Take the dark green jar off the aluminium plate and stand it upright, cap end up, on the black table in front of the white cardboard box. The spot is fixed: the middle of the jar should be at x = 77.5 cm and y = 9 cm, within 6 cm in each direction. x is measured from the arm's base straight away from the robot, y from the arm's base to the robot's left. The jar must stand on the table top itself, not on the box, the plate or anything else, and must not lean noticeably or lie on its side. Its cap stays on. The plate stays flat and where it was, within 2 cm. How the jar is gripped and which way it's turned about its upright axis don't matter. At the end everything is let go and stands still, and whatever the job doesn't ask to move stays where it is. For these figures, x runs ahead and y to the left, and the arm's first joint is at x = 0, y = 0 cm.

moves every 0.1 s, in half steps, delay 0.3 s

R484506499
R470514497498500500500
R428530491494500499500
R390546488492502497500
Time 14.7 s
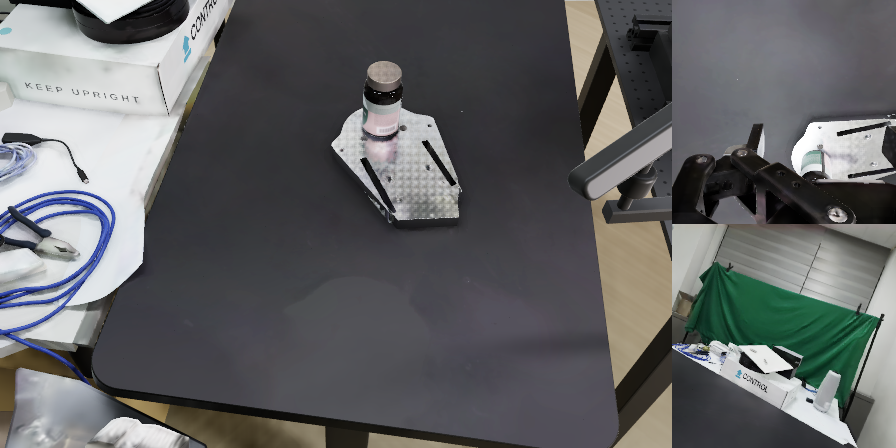C550 R574627474495599513506514401084e683515492

R352564488491502494500
R328578487489500492500
R314590485490500490500
R308594484488500490500
R316596485489500492500
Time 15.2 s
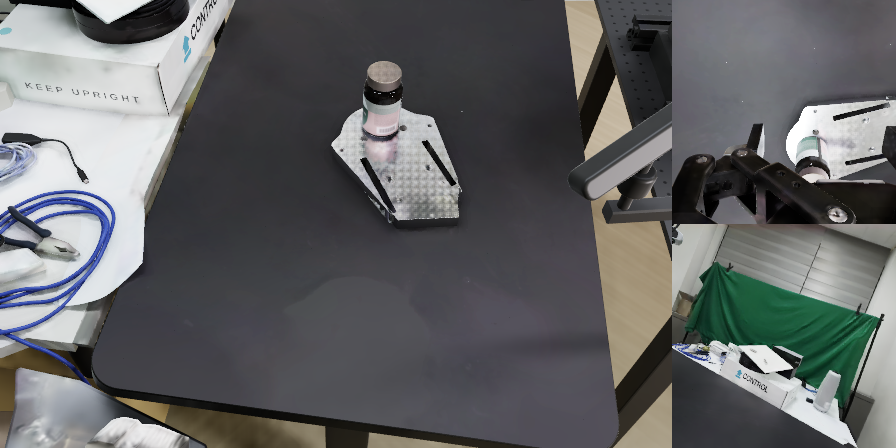C550 R559633472494599509504509400084e666514492

R326594485489498494500
R355586490492498497500
R382578491
R419560496
R447544499
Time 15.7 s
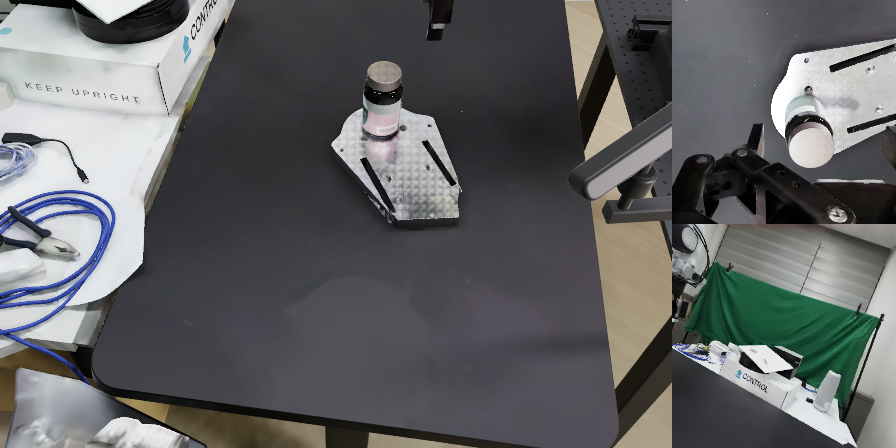C550 R529650469500600500502500400084e630521493

R469522501
R483504503
R489494504
R491492504
R493492505
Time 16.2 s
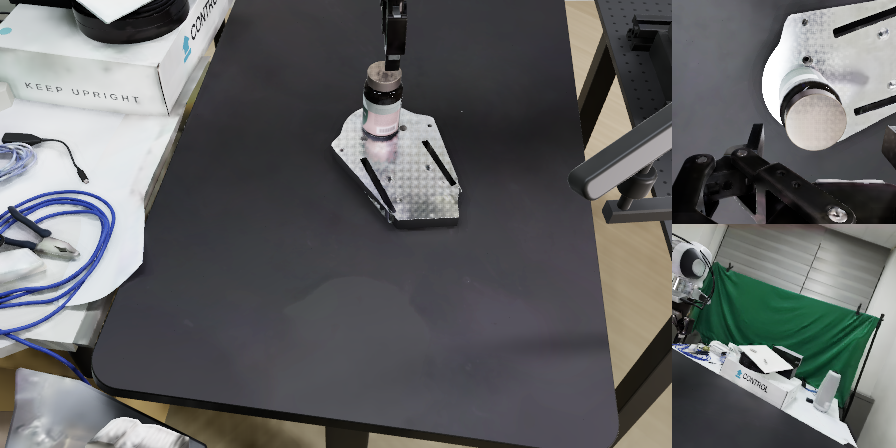C550 R520660468501600499502499400084e616529493

R495494505
R497494504
R498496502
hold
hold
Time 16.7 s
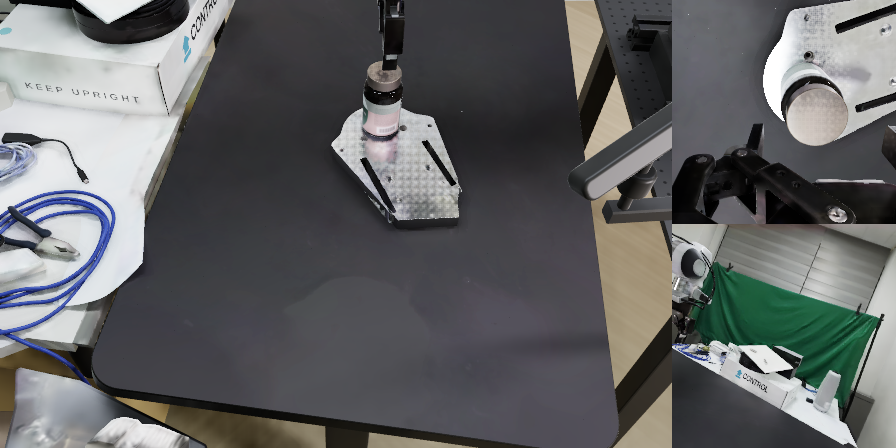C550 R519660468500600500504500400084e615529493

hold
R502496502
R502496502
R504498503
R504498501
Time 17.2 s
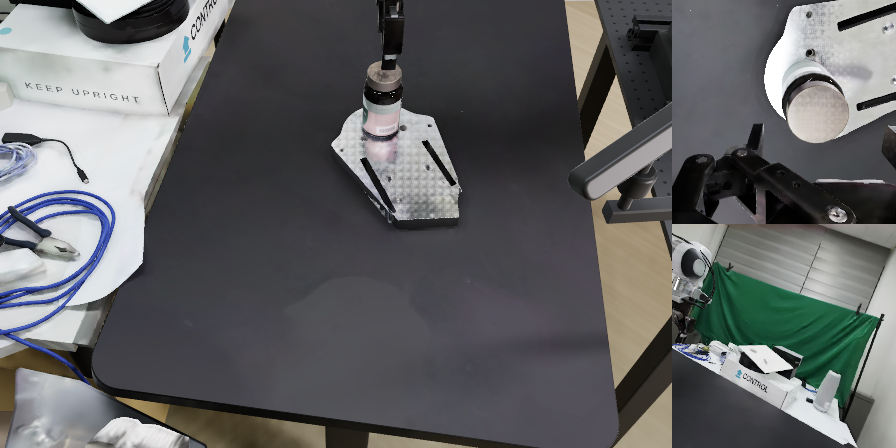C550 R519659468499600500504500400084e615529493

R504500501
R504502501
R504502501
R504502501
R504502501
R504502501
R504500501
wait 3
R500508498
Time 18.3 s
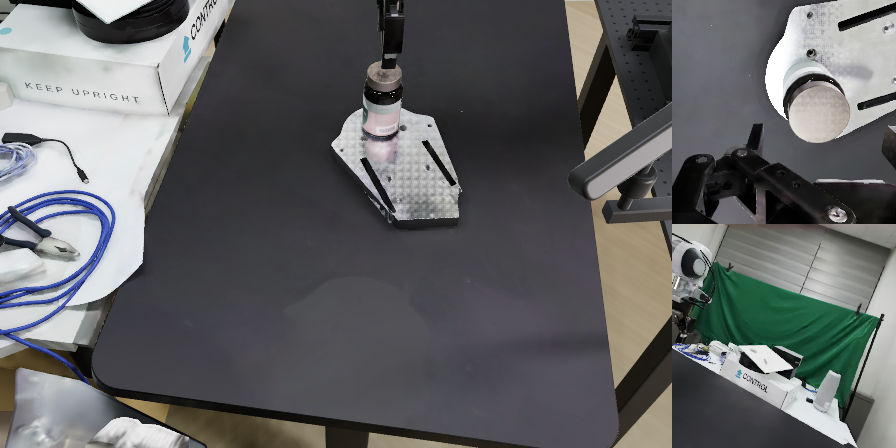C550 R519659468500600500504500400084e615530493

R499520496
R497548493
R494572491
R492594490
R490610490
R487604494
R485592493
R483568495
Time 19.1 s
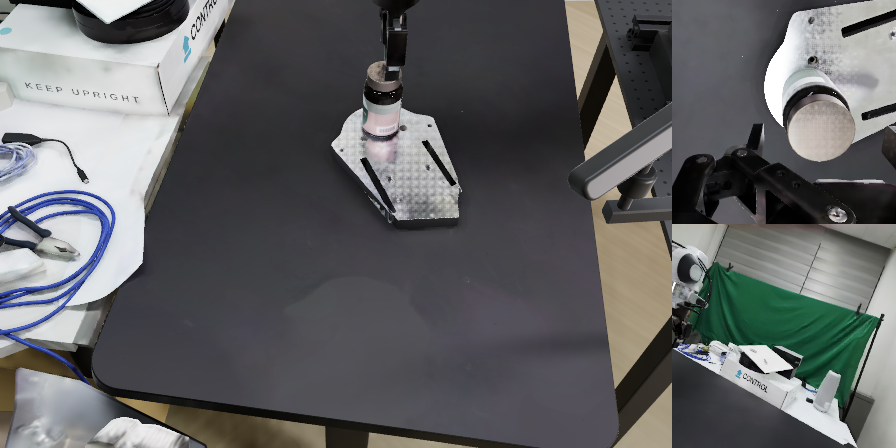C550 R520668468500600501504501400084e612532493

R479548494
R477528494
R477518494
R479514494
R481514494
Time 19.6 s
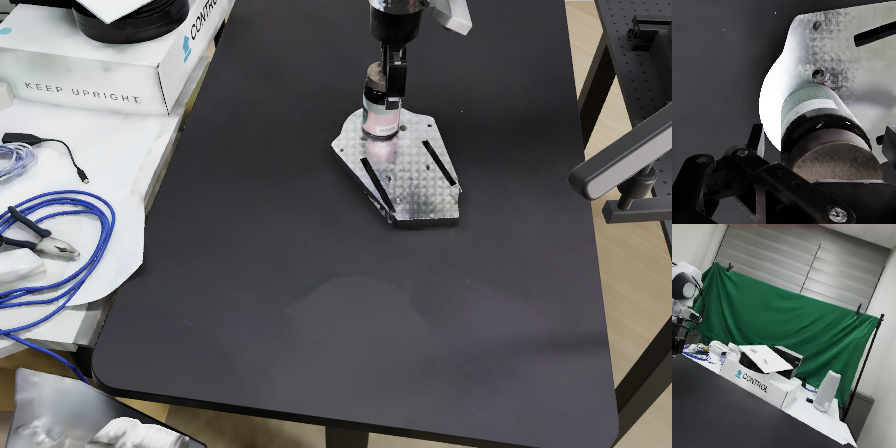C550 R521680468500600500504500400084e606537492

R484514497
R488514498
R492510499
R496504499
hold
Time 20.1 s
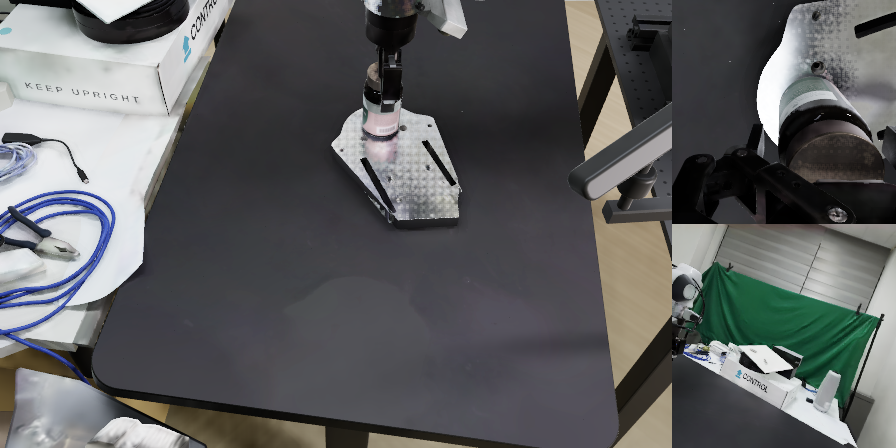C550 R519681467500600500504500400084e605539492

R502494500
R504494501
R504494501
R506494501
R506494501
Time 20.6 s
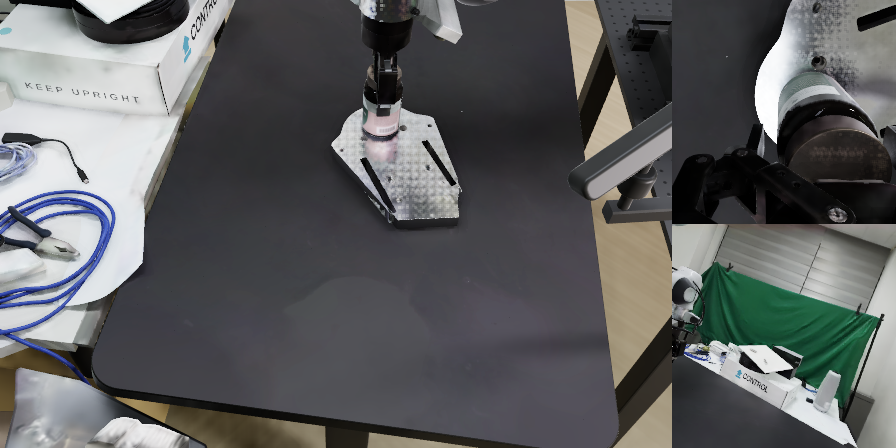C550 R518682467499600500504500400084e604540492

R506494501
R506494501
R506494501
R506496501
R506498501
R508500501
R506500501
R504500501
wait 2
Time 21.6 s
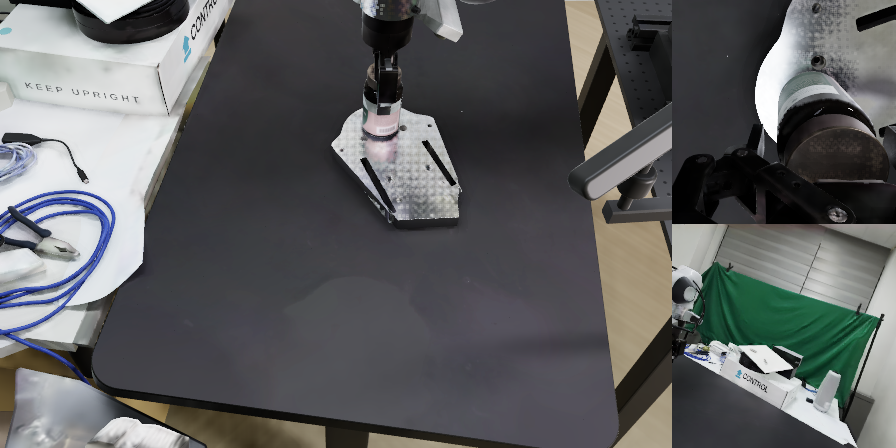C550 R518681467499600500504500400084e604540492

hold
R500500500500500500460
R500500500500500500460
R500500500500500500460
R500500500500500500460
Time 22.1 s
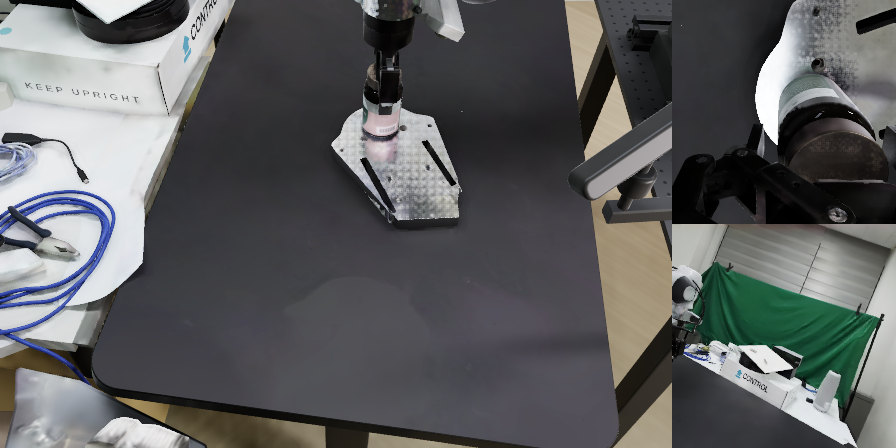C550 R519681467500600500504500400082e604539492

R500502500500500500460
R498500500500500500460
R498500500500500500460
hold
hold
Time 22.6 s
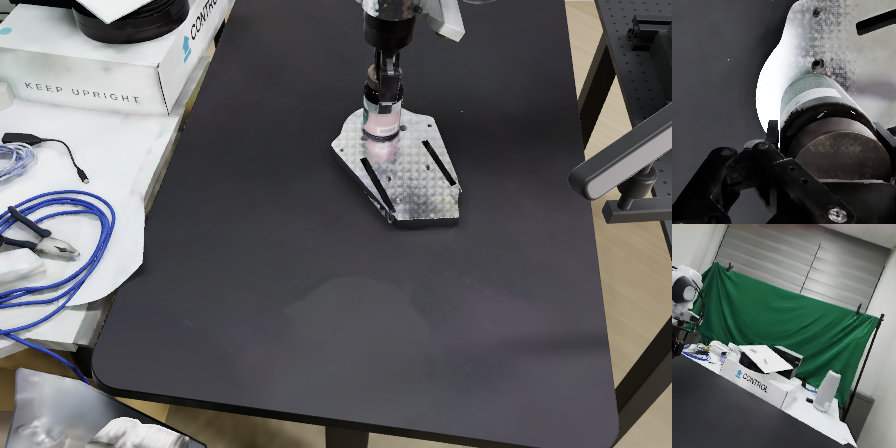C550 R519681467500600500504500400064e605539492

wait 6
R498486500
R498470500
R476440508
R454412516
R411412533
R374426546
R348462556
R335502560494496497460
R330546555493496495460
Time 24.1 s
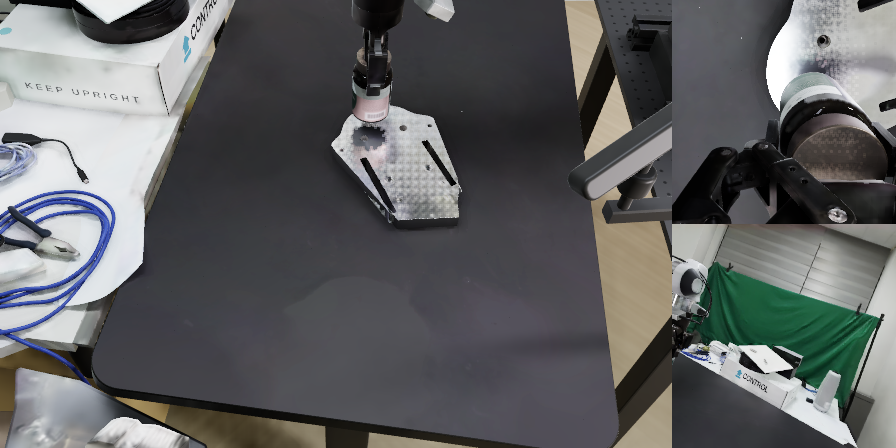C550 R510669471498600503502503400057e604540493

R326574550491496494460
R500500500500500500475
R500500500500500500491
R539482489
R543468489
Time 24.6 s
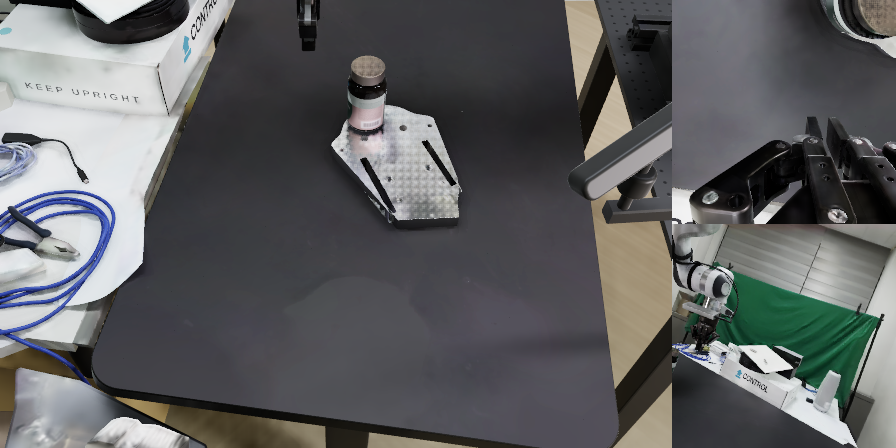C550 R483668483498600504502504400001e597549495

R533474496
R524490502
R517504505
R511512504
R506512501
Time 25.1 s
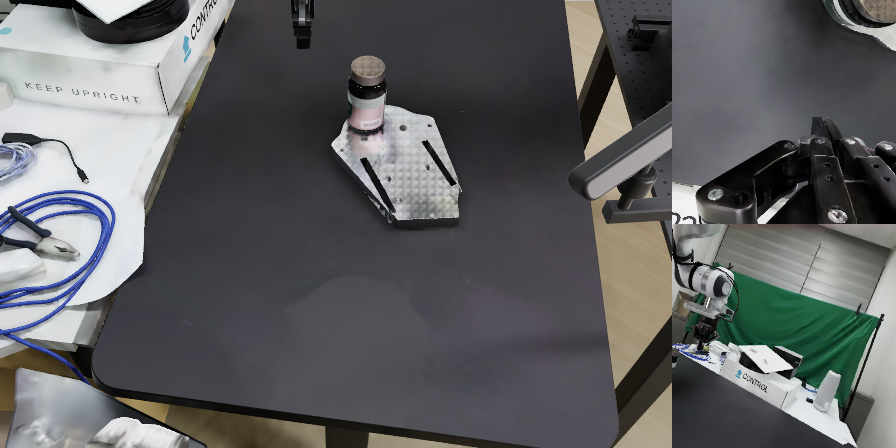C550 R487664481498600504502505400000e596550495

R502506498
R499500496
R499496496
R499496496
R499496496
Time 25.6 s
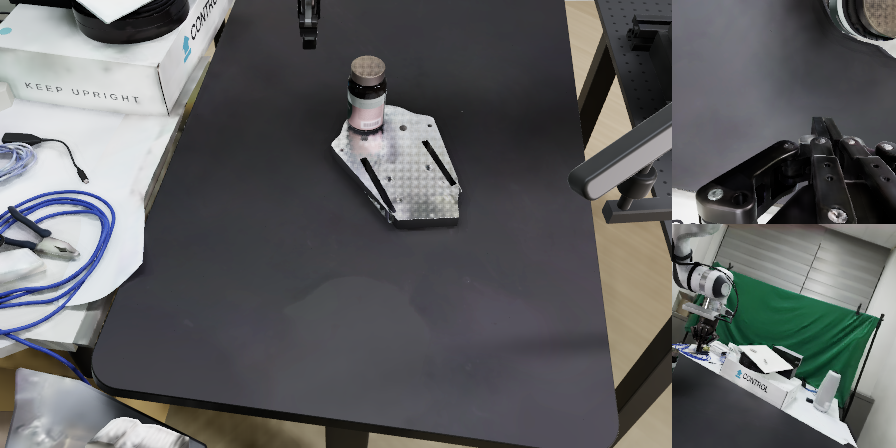C550 R488666482498600505502505400000e597549495

R499496496
R501498496
hold
hold
hold
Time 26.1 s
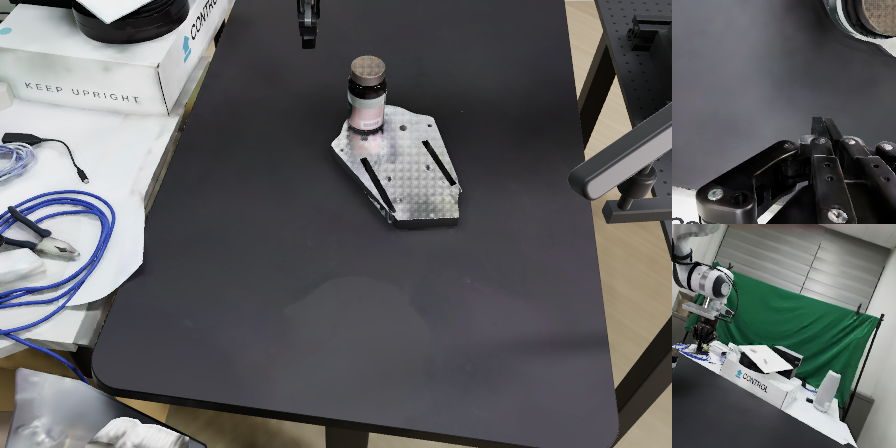C550 R488665481498600505502505400000e597549495

hold
hold
R511492496500498500540
R519482493498498500540
R550462481498498498540
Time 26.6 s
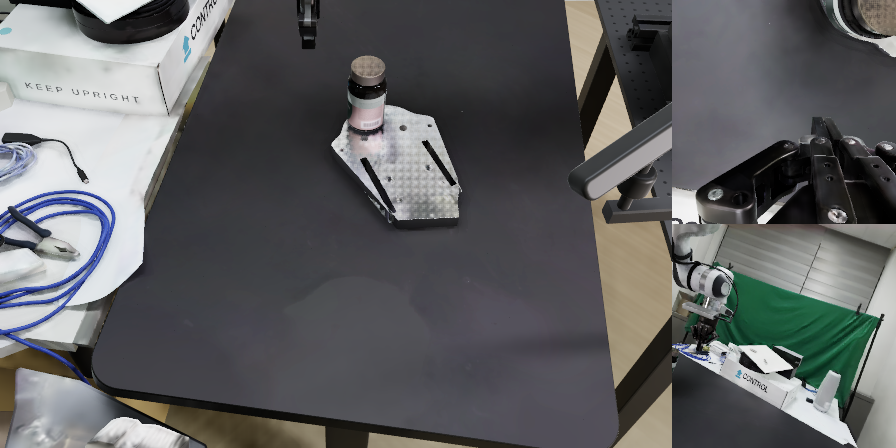C550 R488665481498600504502504400000e597548495

R581444470496498497540
R611444459496496497540
R632452453496496497540
R630470456496498499530
R618488464496498499517
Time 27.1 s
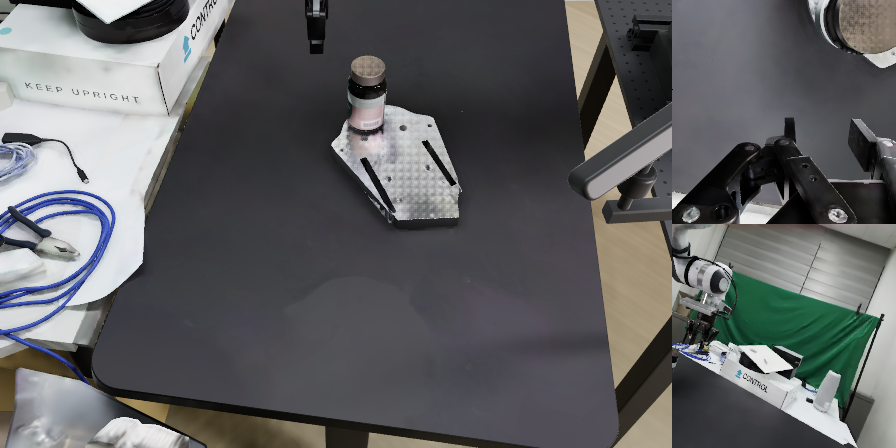C550 R495660477499600502502502400054e602543495

R590498476
R564502485
R534502492
R513500494
R501496494
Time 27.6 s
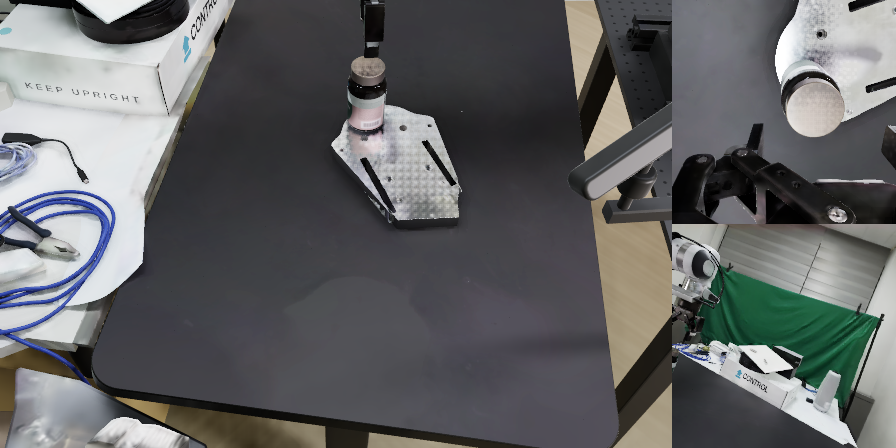C550 R515657471501600500505500400084e613531494

R497496493
R495496493
R495496493
R497496495
R499496496
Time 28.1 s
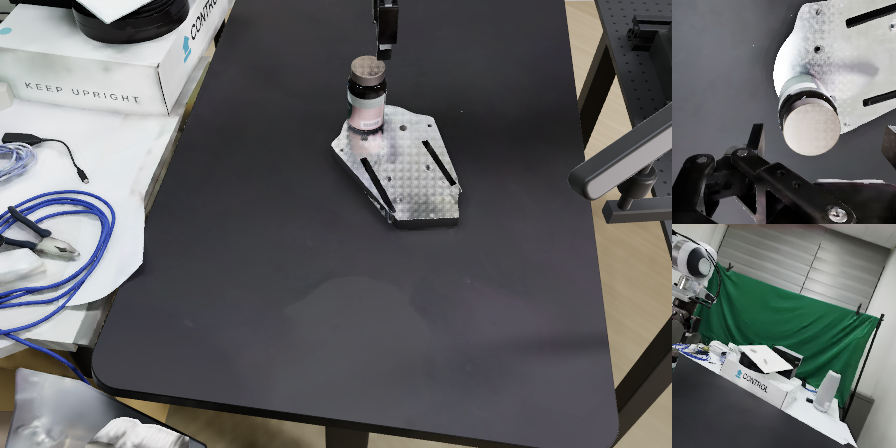C550 R517657471501600500505500400084e615529493

hold
hold
R501500504
R501500504
R501502504
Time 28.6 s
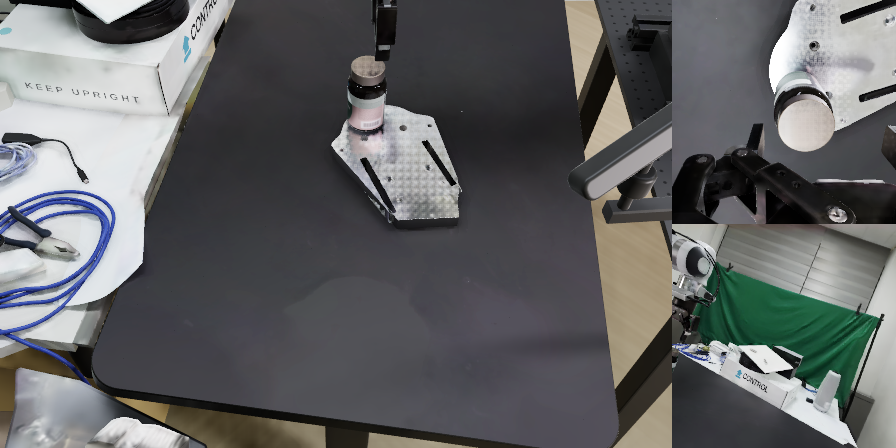C550 R516657469500600500504500400084e615529493

hold
hold
hold
hold
R491510503
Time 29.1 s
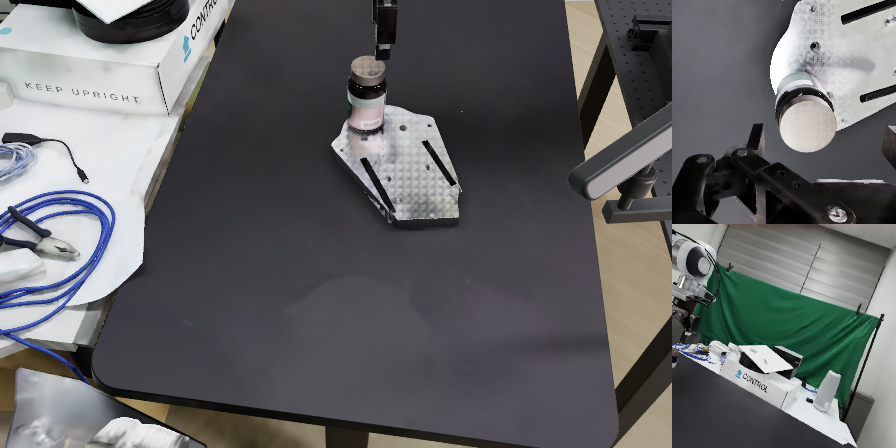C550 R516657470500600500504500400084e614530494

R485520503
R475548506
R464578508
R466606508
R468622508
R471616505
R473604503
R475576502
R475554502
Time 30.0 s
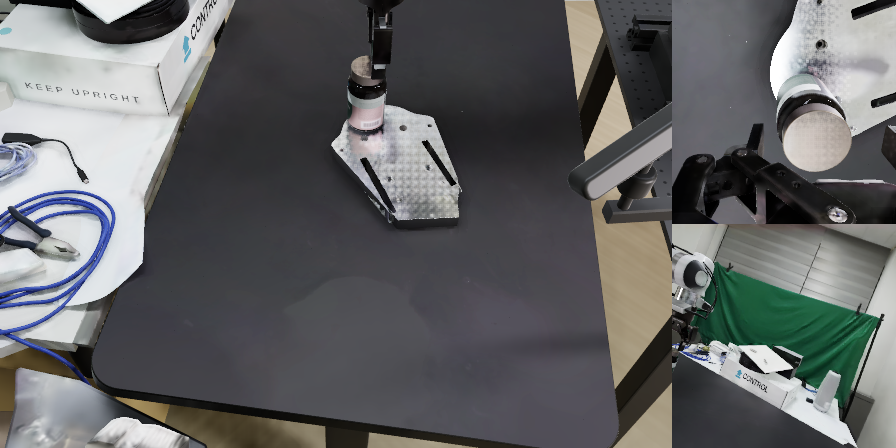C550 R515671471500600498504498400084e609535494

R477532502
R479520502506500501500
R482514501506500501500
R482514501506500501500
R484514501506500501500
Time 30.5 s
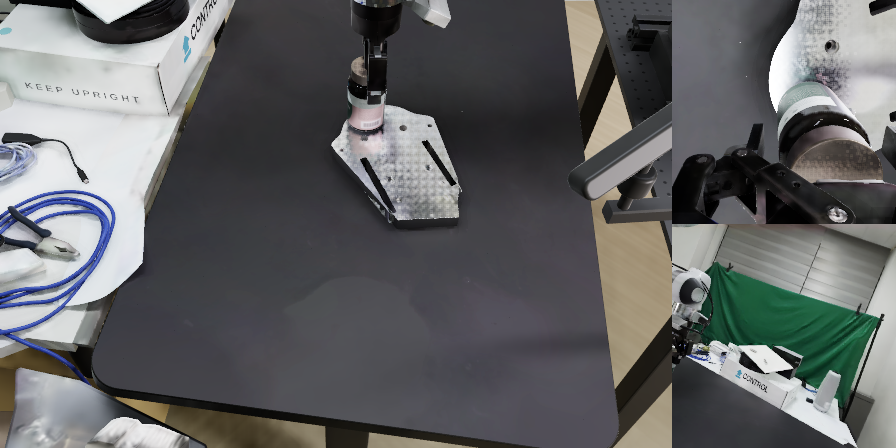C550 R514679471500600498504498400084e603540494

R483514503506500501500
R486514501
R490514500
R494510501
R498504502
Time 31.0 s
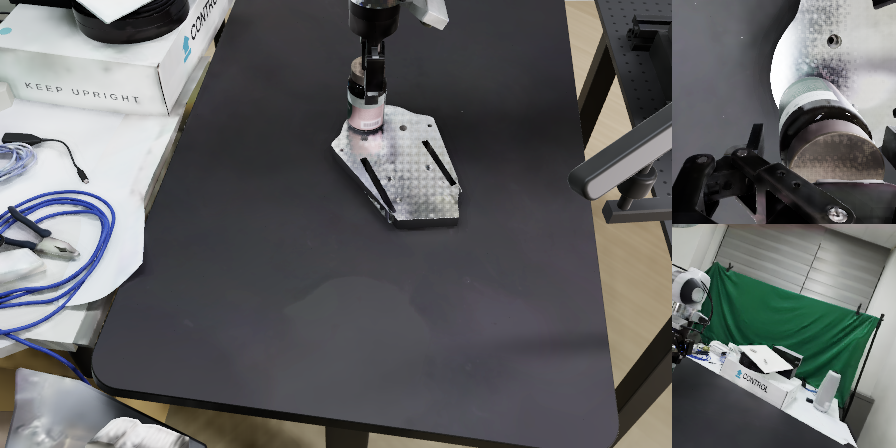C550 R513680471499600500503500400084e603541493

hold
R502494502
R504494501
R506494501
R506496501
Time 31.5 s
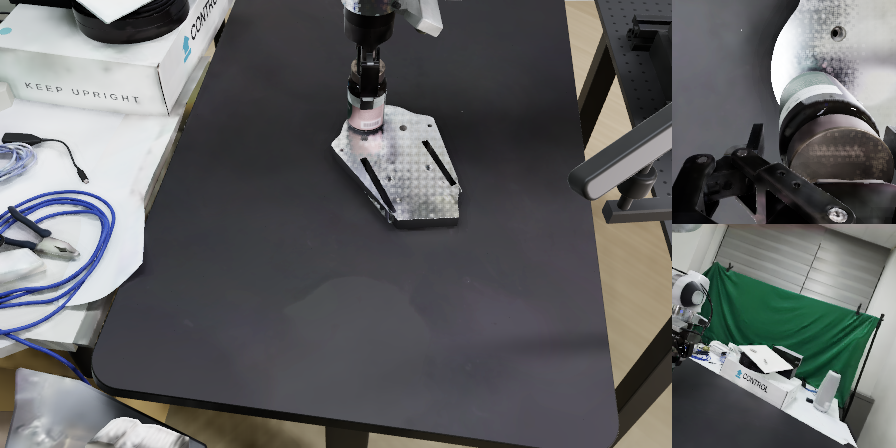C550 R511682471499600500503500400084e601543493

R506496501
R506496501
R506496501
R506496501
R506496501
R506496501
R506496501
R506496501
R506498501
R504500501
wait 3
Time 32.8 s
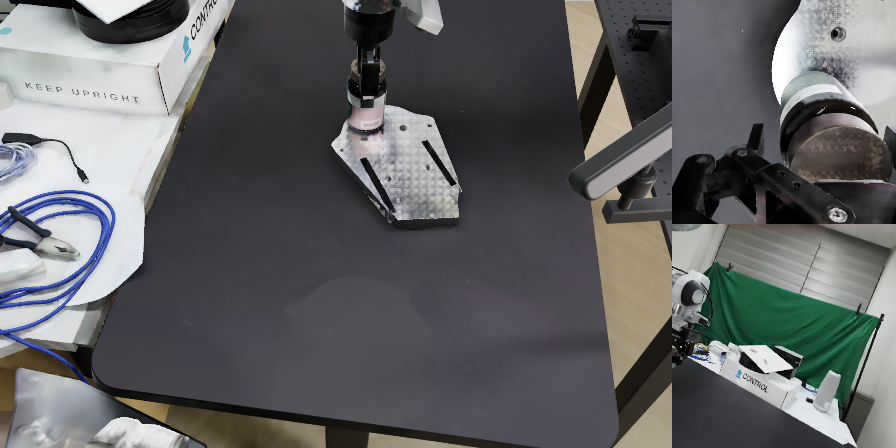C550 R512681471500600501503501400084e602543493

hold
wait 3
R498500498500500500460
R498500498500500500460
R498500498500500500460
R498500500500500500460
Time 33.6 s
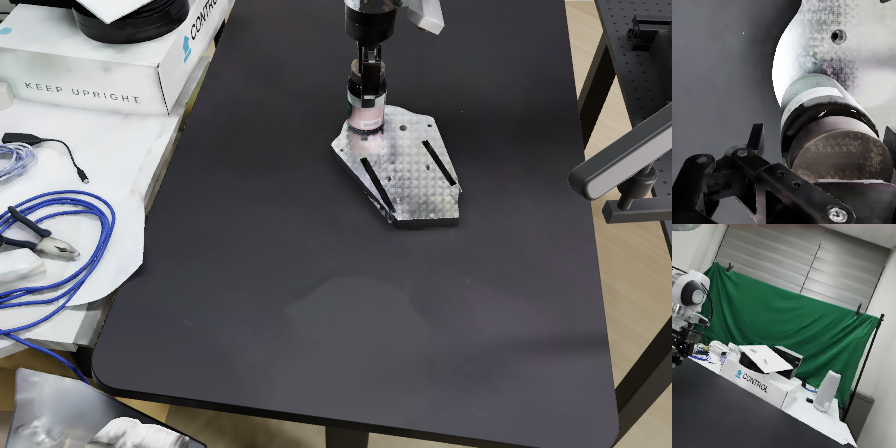C550 R512681471500600500503500400082e602542493

R498500500500500500460
R498500500500500500460
hold
hold
hold
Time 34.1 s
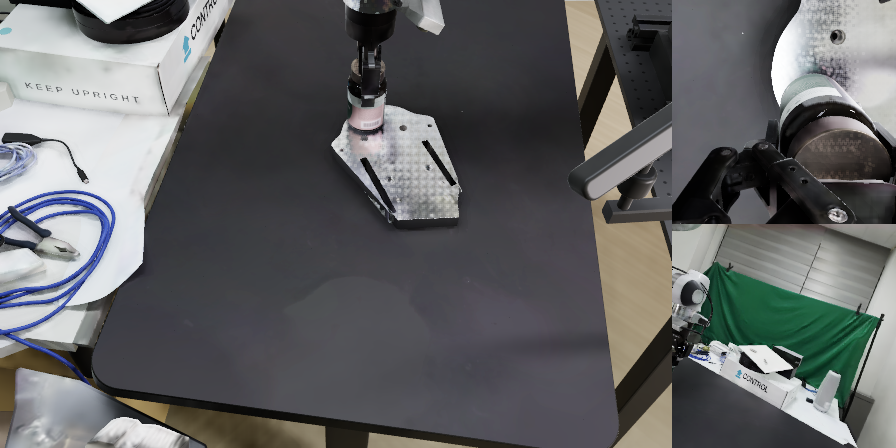C550 R512681471500600500503500400064e602542493

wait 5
R498484500
R498468500
R472436509
R446406519
R398412534
R361434548
R336478554
R320522553494494499490
R327570544494494499490
R339602534494494499490
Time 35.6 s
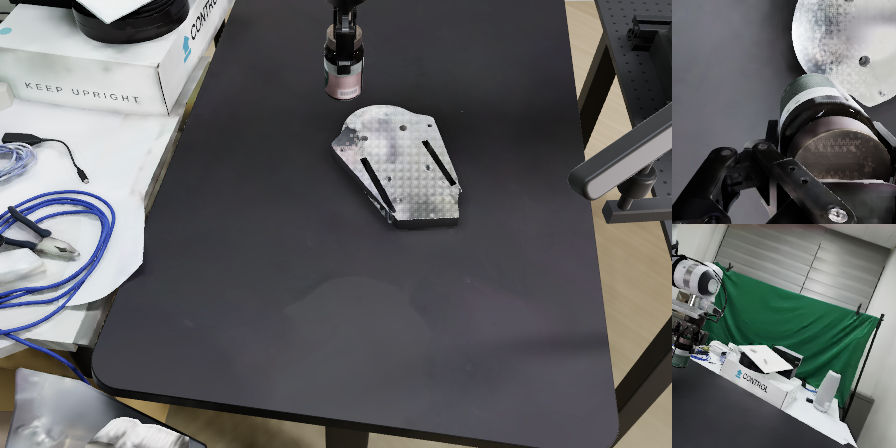C550 R497665478499600503502503400064e600546495

R381616515494496501490
R418612502496496501490
R450588493496494501490
R472558487498494502490
R482532487498494502490
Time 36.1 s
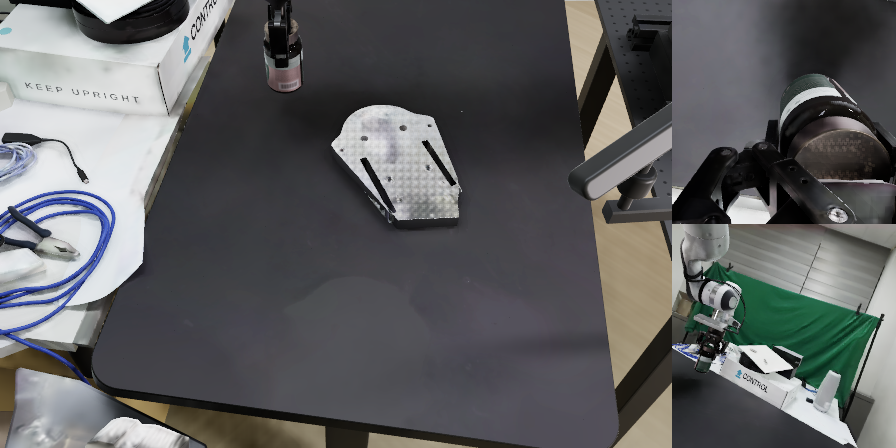C550 R474679487500600501501501400064e588568497

R486518485500494500490
R490508488500494500490
R492508488500494500490
R494508491500494500490
R493508493500494500490
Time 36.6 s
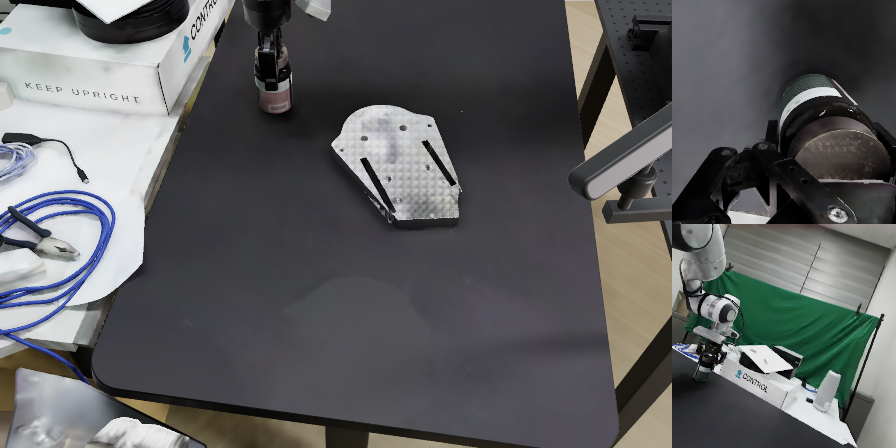C550 R472687486500600500501500400064e584579497

R495508493500494500490
R495508493500494500490
R496508491
R497508491
R499508494
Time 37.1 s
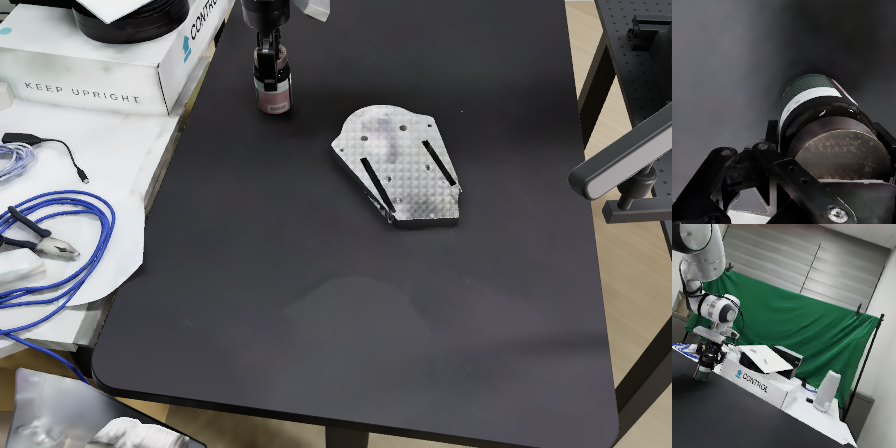C550 R471687486500600501503501400064e584580497

R501508496
R502508498
R502508498
R504508499498500500520
R504508499498500500520
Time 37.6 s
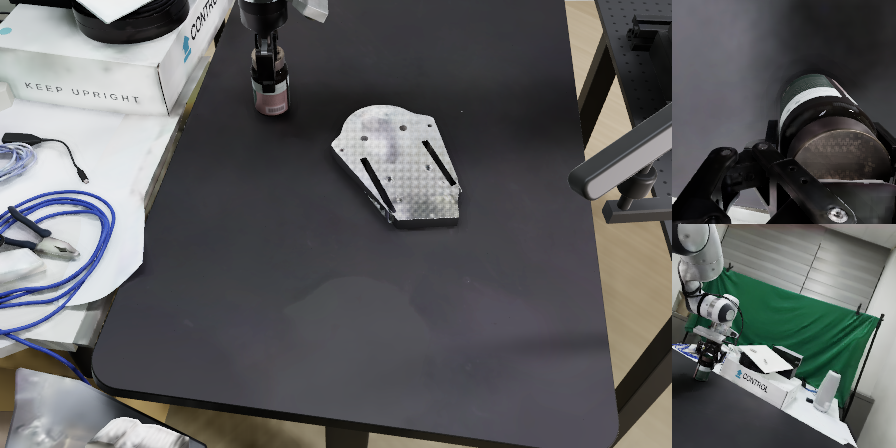C550 R470687485500600501504501400064e584582496

R504508499498500500520
R502506500500500500513
R498496500
R494488501
R492484501
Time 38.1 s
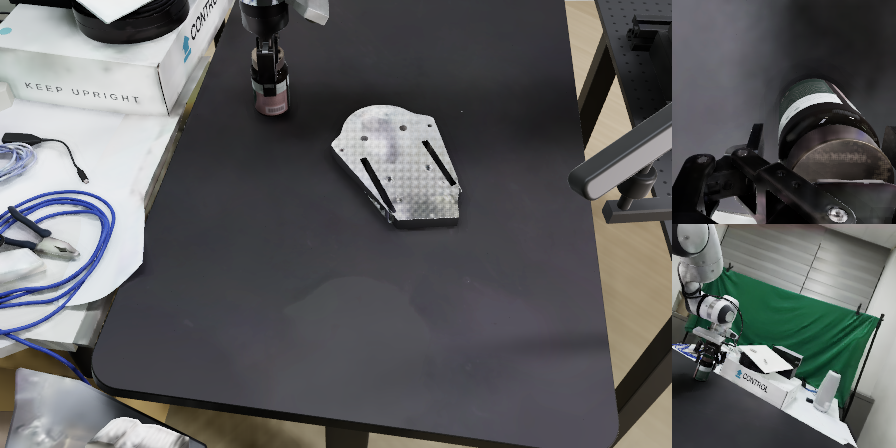C550 R472689485501600500504500400084e584582496

R494486501
R498490500
R502494500
R504496501
R504488501
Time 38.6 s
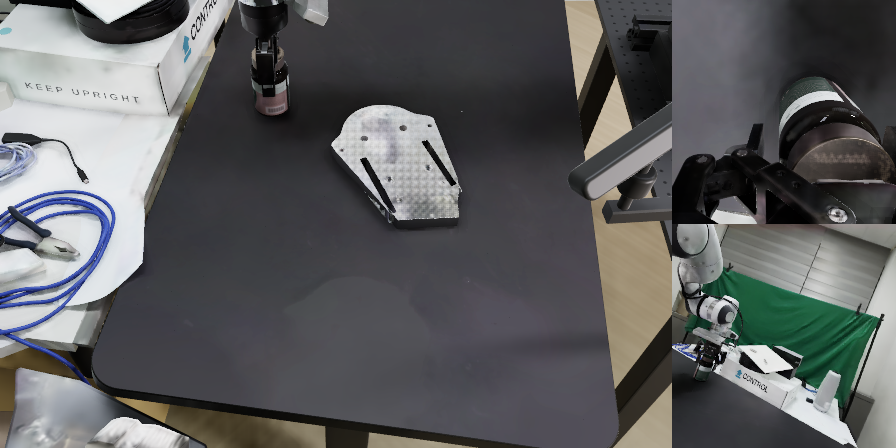C550 R470688485500600500504500400084e584583496

R506478501
R506448501
R508420501
R518398501
R528386503
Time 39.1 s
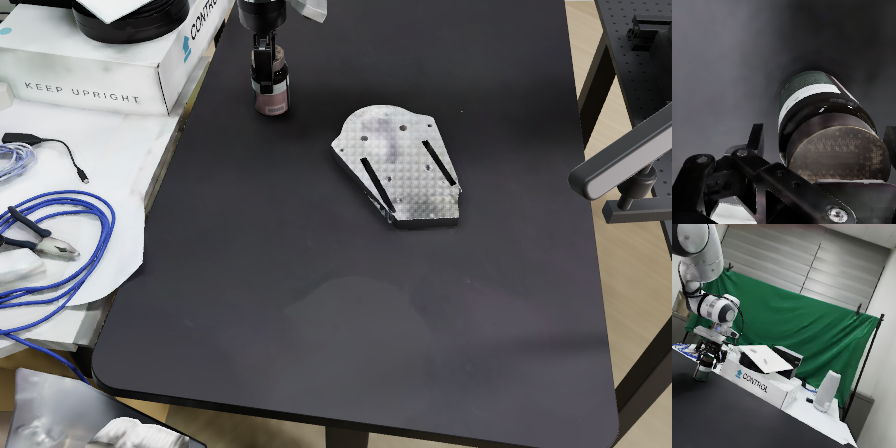C550 R469685485499600500504500400084e584580496

R538396503499500494500
R544412504499500494500
R544440504499502492500
R540462503497502491500
R532484502497502493500
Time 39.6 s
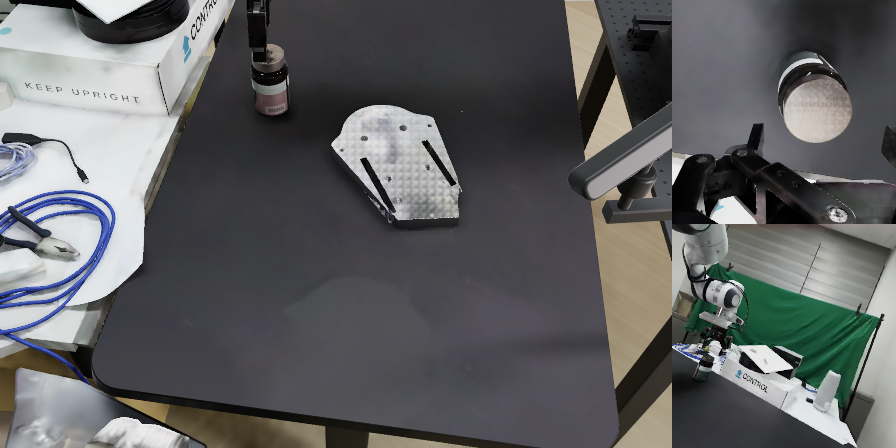C550 R469666485496600501505501400084e587570496

R524498502497502493500
R520504502497502493500
R516506501
R514504501
R514502501
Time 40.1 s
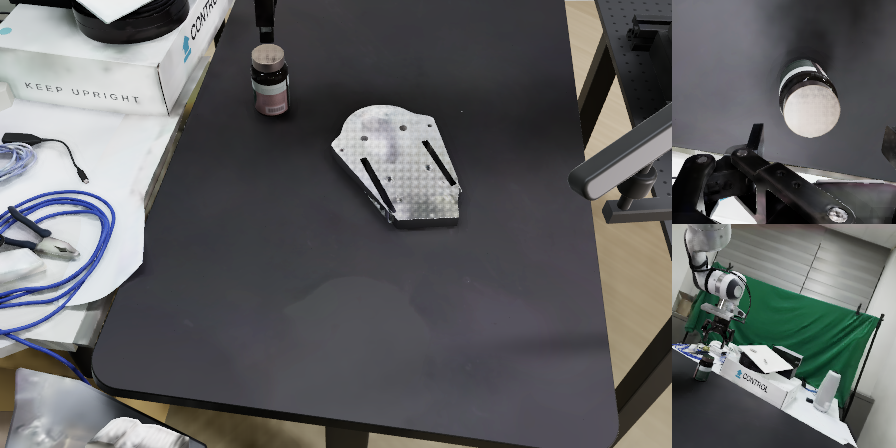C550 R472661485498600501505501400084e589563496

R512500502
R508500501
R506498501
R502498498
hold
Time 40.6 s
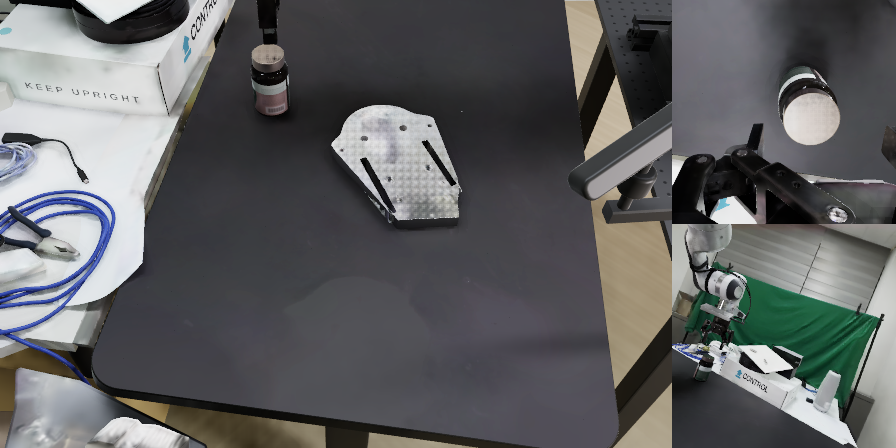C550 R473662485500600500504500400084e589563497

hold
hold
hold
hold
hold
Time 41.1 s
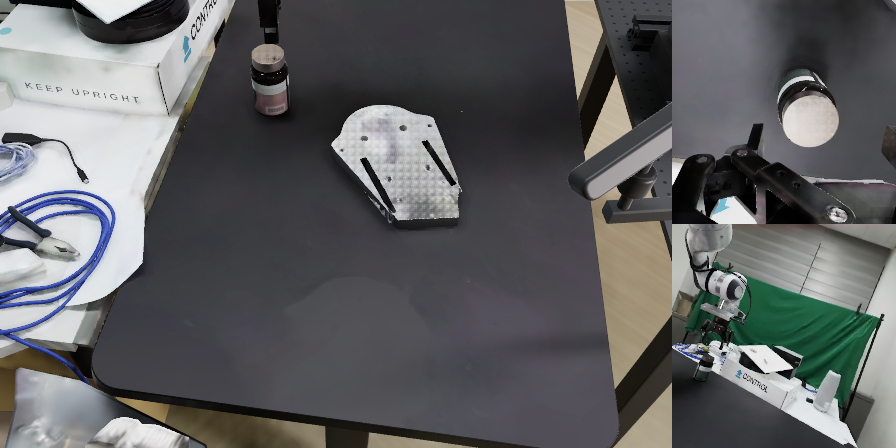C550 R474661485500600499504499400084e589563497

hold
hold
hold
hold
hold
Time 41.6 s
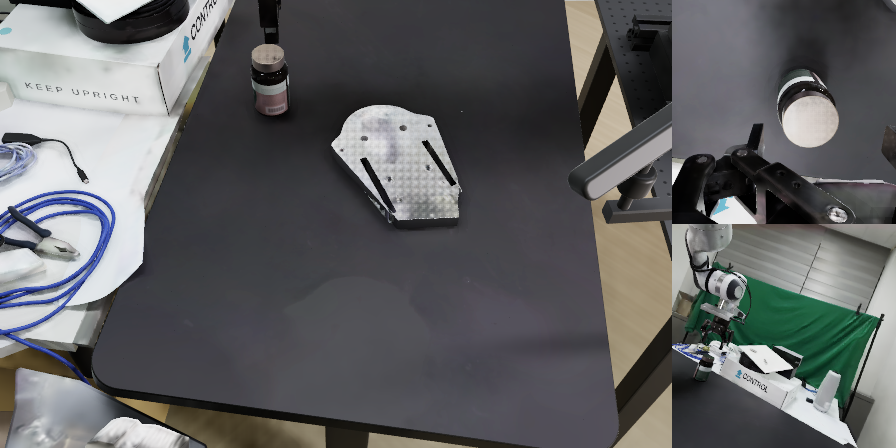C550 R474661485500600499504499400084e589563497

hold
hold
hold
hold
hold
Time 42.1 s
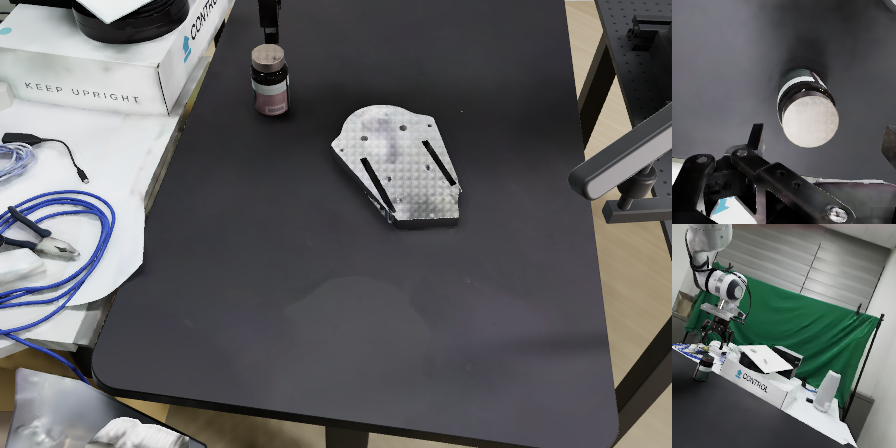C550 R474661485500600499504499400084e589563497

done
